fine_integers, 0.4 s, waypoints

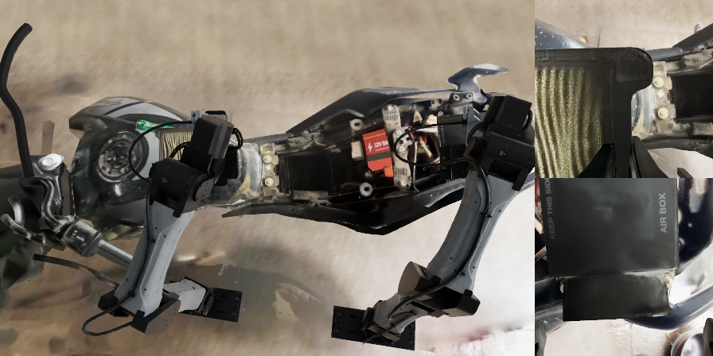R 364 -370 1044, 31 -31 -90, 4 -94 33, 96. L 312 175 1074, 55 9 -83, 13 -99 -1, 11. Camera 30 -32 1821, 30 12 -95, 14 -99 -8
36375,-36976,104395,27786,1228,4265,9599,31208,17458,107403,-29492,-1905,-9025,1119

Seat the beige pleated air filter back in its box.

36383,-36975,104406,27783,1230,4275,9644,36001,3591,103814,-30488,-3098,-8829,0
